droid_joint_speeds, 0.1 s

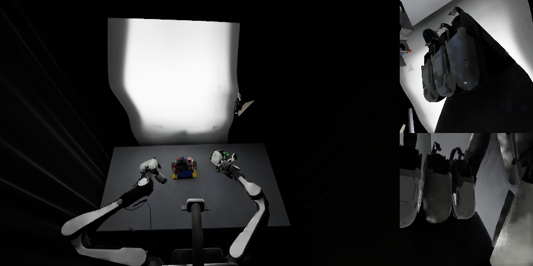R joints -45 -87 112 -31 22 -79, 632 -227 24, 34 -30 -89, -64 -76 1, 29, tips 30 102 75, 33 46 80, 25 75 10, 40 75 -2, 55 74 -17. L joints 8 -44 37 63 60 -38, 423 182 202, 28 -76 -59, 89 43 -13, 90, tips 27 -134 72, 31 -16 78, 16 -73 11, 30 -72 -4, 44 -72 -18. Camera -43 -9 1192, 62 -3 -79, -2 -100 3

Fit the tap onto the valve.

[-0.04, -0.02, 0.02, 0.06, 0.03, -0.06, 0.73, 0.000, 0.000, 0.000, 0.000, 0.000, 0.000, 0.000, 0.000, 0.000, 0.000, 0.000, 0.000, 0.000, 0.000, 0.000, 0.00, 0.00, 0.00, 0.00, 0.00, 0.00, 0.00, 0.000, 0.000, 0.000, 0.000, 0.000, 0.000, 0.000, 0.000, 0.000, 0.000, 0.000, 0.000, 0.000, 0.000, 0.000]
